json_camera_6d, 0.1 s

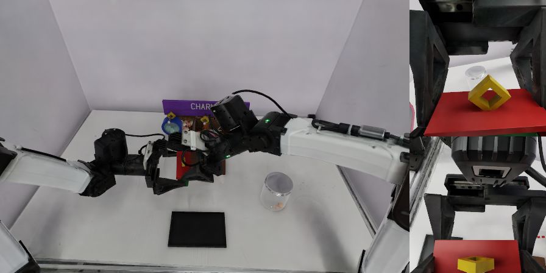R -48 71 601, -79 39 47, -5 -80 59, 76. L -62 83 629, 100 6 8, 0 81 -59, 90. Camera 691, 2 -74 -67
{"right": {"position": [-0.048, 0.071, 0.601], "rotation": [-0.611, -0.444, -0.655, -0.050, -0.804, 0.592], "gripper": 0.076}, "left": {"position": [-0.062, 0.083, 0.629], "rotation": [0.098, -0.584, -0.806, 0.001, 0.810, -0.586], "gripper": 0.090}}

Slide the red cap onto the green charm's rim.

{"right": {"position": [-0.047, 0.070, 0.600], "rotation": [-0.609, -0.446, -0.655, -0.043, -0.807, 0.589], "gripper": 0.071}, "left": {"position": [-0.072, 0.083, 0.629], "rotation": [0.104, -0.587, -0.803, 0.000, 0.807, -0.590], "gripper": 0.090}}
